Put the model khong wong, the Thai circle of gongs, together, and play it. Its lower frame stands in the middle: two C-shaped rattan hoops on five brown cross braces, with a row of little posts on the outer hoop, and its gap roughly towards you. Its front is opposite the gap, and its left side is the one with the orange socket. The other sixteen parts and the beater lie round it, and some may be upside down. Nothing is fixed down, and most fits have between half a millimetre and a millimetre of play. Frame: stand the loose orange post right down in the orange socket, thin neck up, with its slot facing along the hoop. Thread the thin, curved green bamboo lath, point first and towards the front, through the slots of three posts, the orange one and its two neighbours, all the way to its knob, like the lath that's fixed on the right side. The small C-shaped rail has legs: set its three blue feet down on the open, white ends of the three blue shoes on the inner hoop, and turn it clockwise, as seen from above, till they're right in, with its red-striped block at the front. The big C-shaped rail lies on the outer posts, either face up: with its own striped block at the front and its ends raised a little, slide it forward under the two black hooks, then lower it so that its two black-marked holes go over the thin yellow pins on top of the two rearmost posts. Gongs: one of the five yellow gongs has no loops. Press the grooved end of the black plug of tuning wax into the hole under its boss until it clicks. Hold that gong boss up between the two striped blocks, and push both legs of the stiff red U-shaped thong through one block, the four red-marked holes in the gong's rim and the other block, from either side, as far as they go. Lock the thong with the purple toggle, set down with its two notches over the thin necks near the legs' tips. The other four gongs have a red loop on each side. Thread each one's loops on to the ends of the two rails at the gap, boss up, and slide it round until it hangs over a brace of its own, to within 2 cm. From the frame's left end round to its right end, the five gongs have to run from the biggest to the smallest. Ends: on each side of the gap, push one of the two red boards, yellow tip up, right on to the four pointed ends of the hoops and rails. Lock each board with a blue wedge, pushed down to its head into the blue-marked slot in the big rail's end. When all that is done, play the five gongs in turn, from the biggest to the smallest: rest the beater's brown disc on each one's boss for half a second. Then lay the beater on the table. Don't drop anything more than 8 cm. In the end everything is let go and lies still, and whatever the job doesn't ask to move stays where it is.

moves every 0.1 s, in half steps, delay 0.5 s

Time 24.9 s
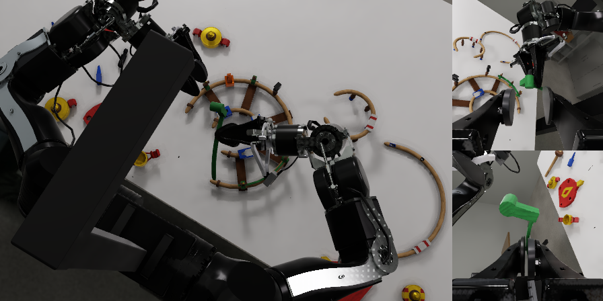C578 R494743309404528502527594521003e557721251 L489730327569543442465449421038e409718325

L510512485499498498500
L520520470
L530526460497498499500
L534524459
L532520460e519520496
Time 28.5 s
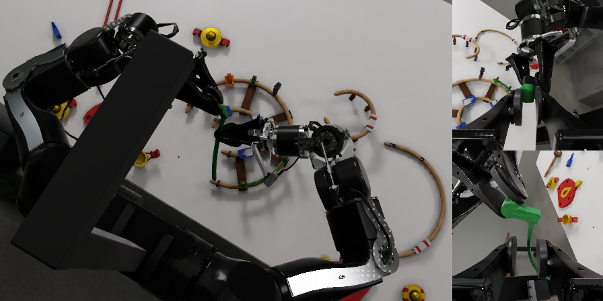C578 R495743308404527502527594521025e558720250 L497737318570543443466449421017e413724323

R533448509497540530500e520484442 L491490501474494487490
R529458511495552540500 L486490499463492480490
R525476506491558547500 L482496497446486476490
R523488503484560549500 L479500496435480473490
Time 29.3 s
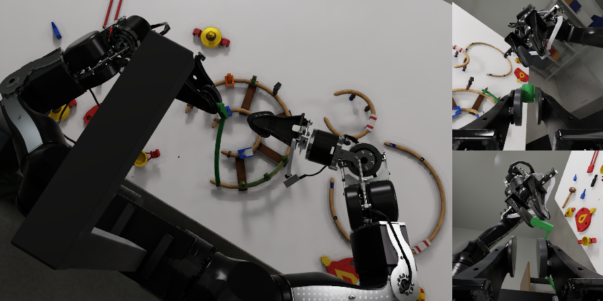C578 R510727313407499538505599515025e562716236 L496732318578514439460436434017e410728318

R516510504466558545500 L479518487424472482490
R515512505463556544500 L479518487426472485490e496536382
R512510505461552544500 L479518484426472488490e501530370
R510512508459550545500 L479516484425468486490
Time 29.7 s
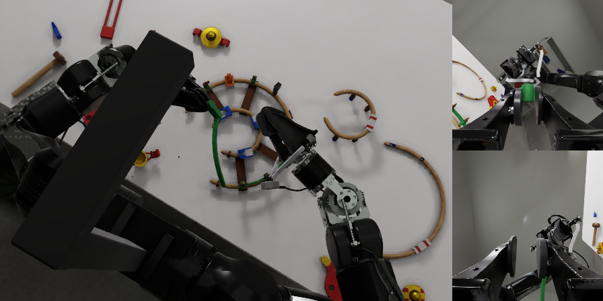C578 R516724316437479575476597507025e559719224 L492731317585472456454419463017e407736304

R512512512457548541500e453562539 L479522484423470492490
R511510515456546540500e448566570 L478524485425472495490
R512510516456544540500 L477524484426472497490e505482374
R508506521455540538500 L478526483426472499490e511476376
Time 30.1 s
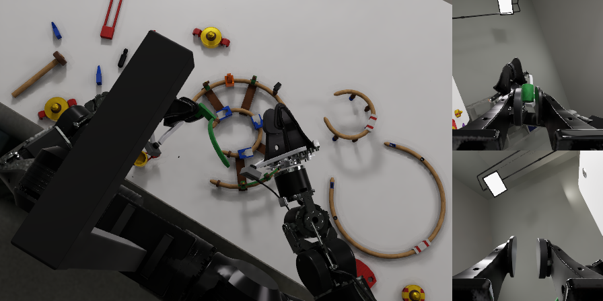C578 R522727319481490598449586499025e554725220 L488734317586450495449414497017e405742285

R512510525451536535500 L476528486424468500490
R513510530450532534500 L479530484426472504490
R519522528446528531500 L479534484429474505490
R548530518435528519500 L479534484429476505490
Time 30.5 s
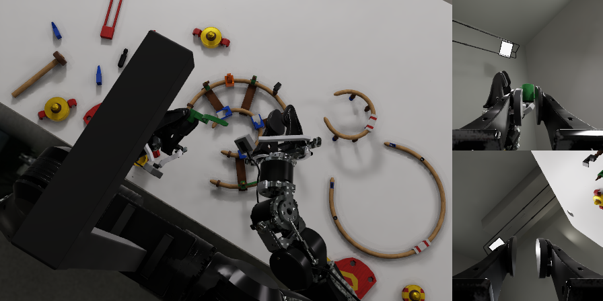C578 R527734319516527595426567493025e547733231 L484738315581456538444422530017e403741264

R566542517428530519500e558366580 L479540484430478506490
R564542523434526518500 L480540486432478507490
R545556525444516519500 L482548489433480509490
R518578519446508522500 L483552491435482508490e512508500
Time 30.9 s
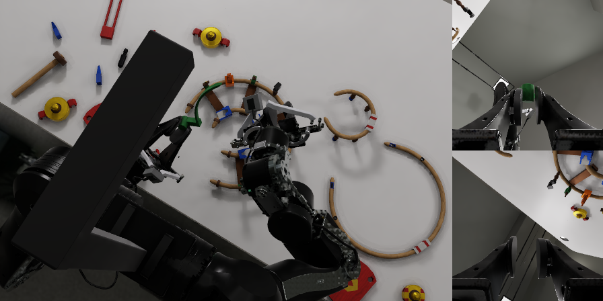C578 R525740323519563575409540489025e549728253 L480745314570488570437443553017e405735246

R510600513452506521500e464498553 L483564494441484506490e508520518
R506614510458504520500e455506554 L488572495446490506490
R510616506471502510500 L490586499456492507490
R502616503481502507500 L491594505465494507490
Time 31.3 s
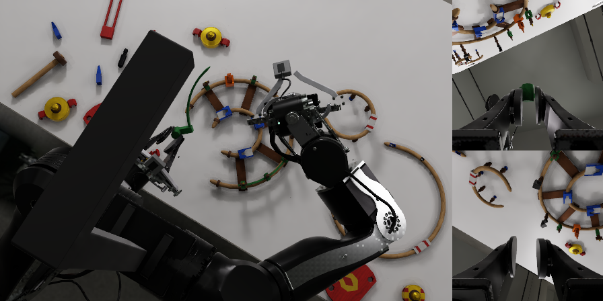C578 R535751325516593534403520488025e557711266 L476756312558532575431469566017e406732239

R492608493487500505500 L493592504474498503490
R489600490492500502500 L494582510488500503490e496520537
R490584492 L491554519495510503490e482514548
R492576491 L489528529499522503490
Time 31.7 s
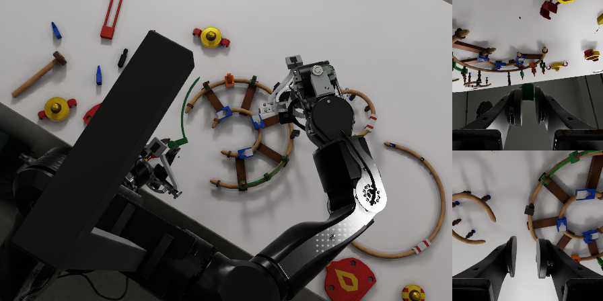C578 R539772327504600506401504488025e549713275 L472771310549563561426493566016e409735241

R494552494 L490506531503518501490
R495532496e461516513 L490500527503510501490
R495516499499500498475e475514505 L496498514503506501490
R491510496498502501474 L496500509
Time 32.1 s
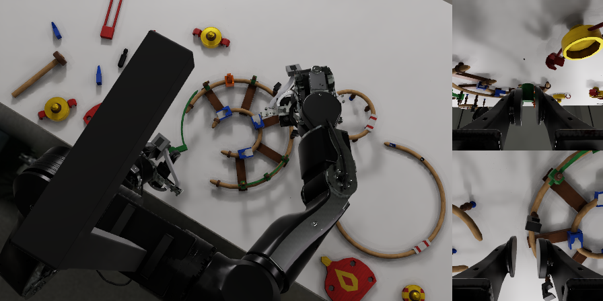C578 R538790327501600502401501487025e540718280 L471789310547573550427502568016e409739247

R498508497499500498488
R504510495499500498491
R506510494499502498491
R504508495499502498491
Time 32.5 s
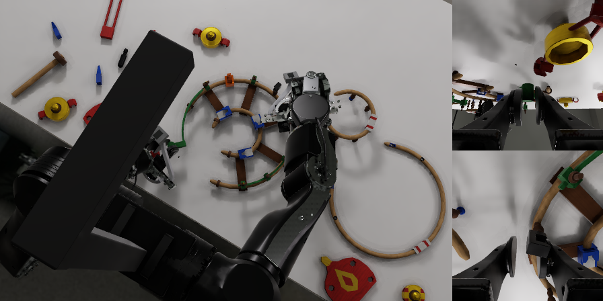C578 R537797327500600501401500486013e534720283 L470789314552572546433501574016e406740253

R504508495
R504508495
R504508495
R504510495
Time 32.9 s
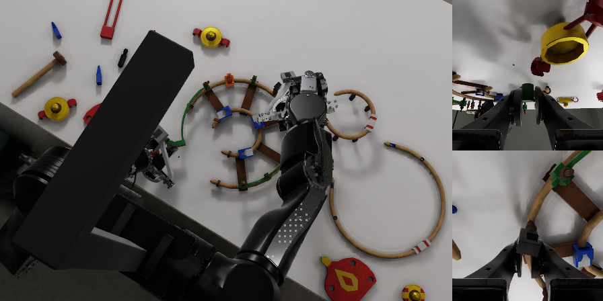C578 R537797327500600500401500485010e532721283 L470789314552572546433501574016e406740254

R504508495
R504508495
R504508495
R502508496
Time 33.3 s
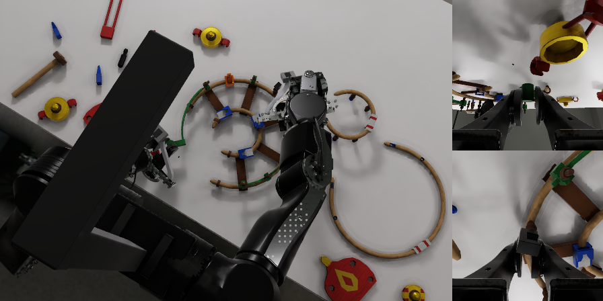C578 R537797327500600500401500485010e532721284 L470789314552572546433501575016e406740254

R502508496
R502508496
R504508495
R504508495 L498500497
R504508495 L497500495498498501490
R502508496 L497500499498500501490
R502508496 L498500504498504501490
R502510496 L497500506498506501490
R504510495 L496500509500506500490
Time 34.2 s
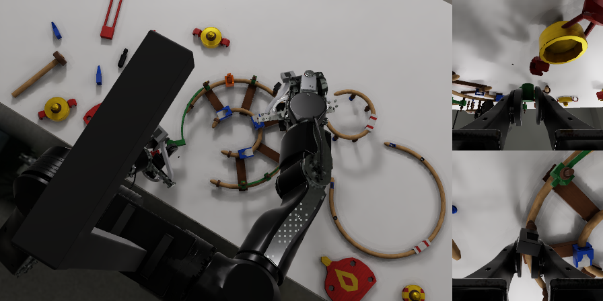C578 R537797327500600500401500485010e532720284 L470789314552571547433500575016e406740254

R504508495 L498504508
R504508495 L498506508500504500490
R504508495 L501506506
R501510497 L500506507500504500490
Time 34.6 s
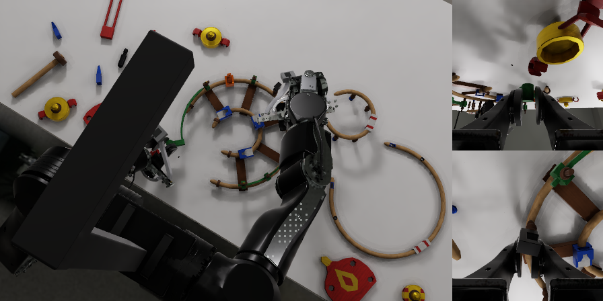C578 R537797327500600500401500485010e532720284 L470789315553572545435500576016e405740255

R501510497 L500504504
R502508496 L499500505500504500490
R504508495 L499498505498506501490
R504508495 L498498508498508501490
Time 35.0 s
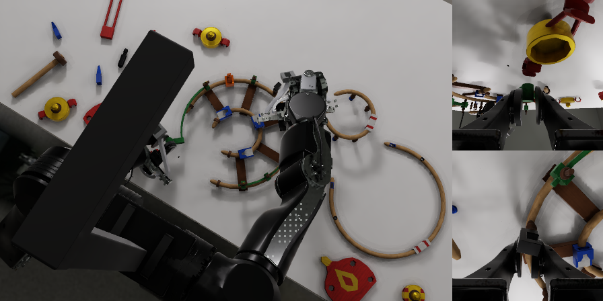C578 R537797327500600500401500485010e532720284 L469790316554572543437500578016e404740257

R501508497 L498498513500506500490
R501508497 L498498513
R501508497 L498500513500502500490
R502508496 L498500513500504500490
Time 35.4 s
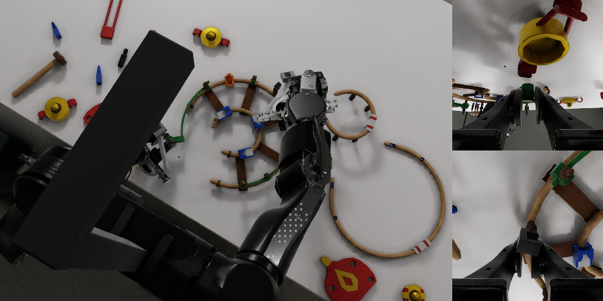C578 R537797327500600500401500485010e532720284 L469790317556572541440500580016e404741260

R502508496 L497500511
R501508497 L497498506
R501508497
R501508497
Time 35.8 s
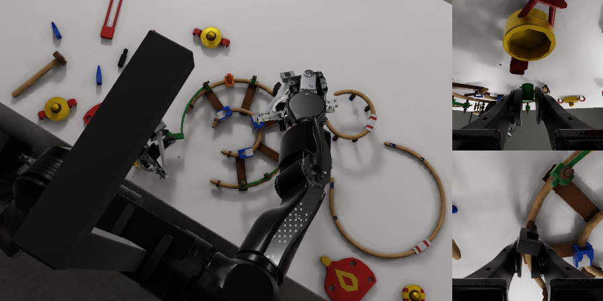C578 R537797327500600500401500485010e532720284 L469790319557572539443501582016e403741262

R501508497
R501508497
R502508496
R502508496
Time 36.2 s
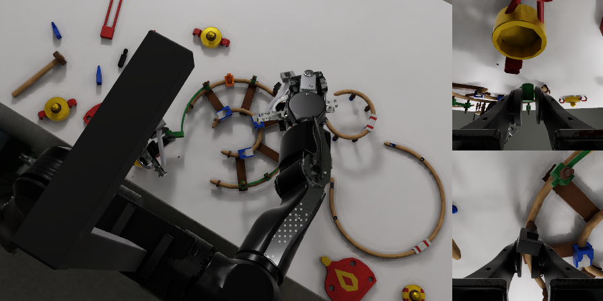C578 R537797327500600500401500485010e532720284 L469790320558572538445501583016e402741264

R501508497
R501508497
R501508497
R501508497
R501508497
R502508496 L500502507500500500508
R502508496 L499502514500502500500
R501508497 L499500526501506502500
R501508497 L502498531502508499508
R501508497 L504498535502510499500
R501508497 L506500534500510500500
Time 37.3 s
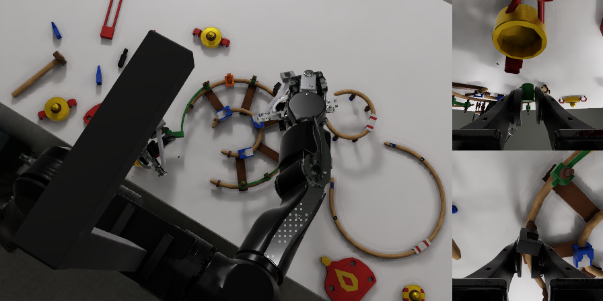C578 R537797327500600500401500485010e532720284 L469790320558572538445502583017e402741265

R501508497 L509498534502510499500
R502508496 L510498533502510499500
R502508496 L511498531500512500500
R502508496 L512498532502512499500
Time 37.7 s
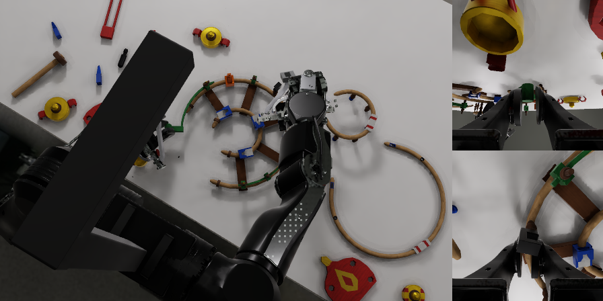C578 R537797327500600500401500485010e532720284 L468790325559573535448501585017e402742270

R501508497 L512498525502508499500
R501508497 L510498517501506497500
R501508497 L508498507e493494523
R501508497 L505500501e491492517
